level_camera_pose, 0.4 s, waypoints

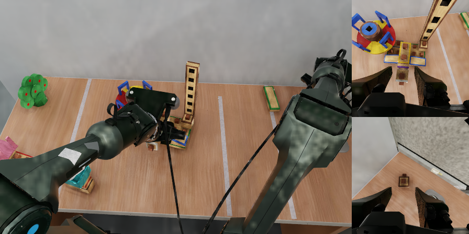R 445 649 515, 41 87 27, 56 0 -83, 54. L -53 609 392, 10 87 49, 98 0 -21, 53. Camera 712, 0 81 58, 100 0 0
R611662379541587527556500417054 L487652348510587549598500479053

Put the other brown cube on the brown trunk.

R615671382541587528557500418053 L487652348510587549598500479054
